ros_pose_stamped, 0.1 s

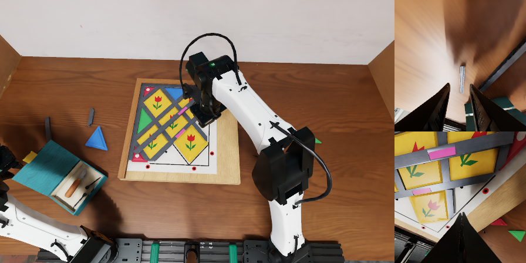R 385 -38 134, 5 3 -100, 62 -79 1, 0. L 229 580 52, 1 -7 -100, 74 -67 6, 33. Camera 48 -1 751, 43 -1 -90, 1 -100 2
right_pose: {position: {x: 0.3851, y: -0.0384, z: 0.1338}, orientation: {x: -0.945, y: -0.326, z: -0.027, w: 0.006}}
right_gripper: {position: 0.0000}
left_pose: {position: {x: 0.2294, y: 0.5798, z: 0.0523}, orientation: {x: 0.915, y: 0.403, z: -0.009, w: 0.035}}
left_gripper: {position: 0.0328}

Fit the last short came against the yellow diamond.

right_pose: {position: {x: 0.3849, y: -0.0382, z: 0.1337}, orientation: {x: -0.945, y: -0.325, z: -0.027, w: 0.006}}
left_pose: {position: {x: 0.2371, y: 0.5800, z: 0.0584}, orientation: {x: 0.913, y: 0.407, z: -0.017, w: 0.008}}
left_gripper: {position: 0.0332}
